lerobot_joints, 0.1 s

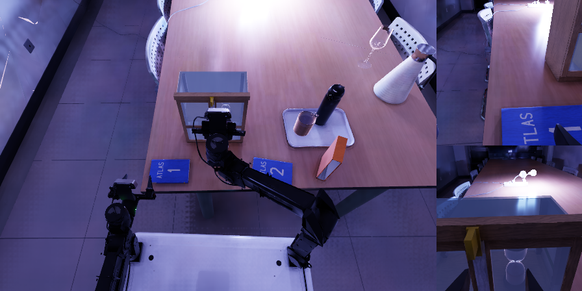R joints 52 95 74 22 54 2, 402 -15 319, 100 -2 -3, -2 -100 -4, 40. L joints 0 3 0 -2 1 2, 243 294 126, 99 -2 -12, -3 -100 -2, 87. Camera -100 -38 962, 51 3 -86, 3 -100 -2
{"right_j1.pos": 52.4, "right_j2.pos": 95.5, "right_j3.pos": 73.8, "right_j4.pos": 22.2, "right_j5.pos": 54.0, "right_j6.pos": 1.9, "right_grip.pos": 46, "left_j1.pos": 0.0, "left_j2.pos": 2.9, "left_j3.pos": -0.1, "left_j4.pos": -2.1, "left_j5.pos": 1.4, "left_j6.pos": 1.9, "left_grip.pos": 100}

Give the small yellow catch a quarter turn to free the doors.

{"right_j1.pos": 53.6, "right_j2.pos": 97.1, "right_j3.pos": 74.9, "right_j4.pos": 22.7, "right_j5.pos": 54.3, "right_j6.pos": -0.1, "right_grip.pos": 46, "left_j1.pos": 0.0, "left_j2.pos": 2.9, "left_j3.pos": -0.1, "left_j4.pos": -2.1, "left_j5.pos": 1.4, "left_j6.pos": 1.9, "left_grip.pos": 100}
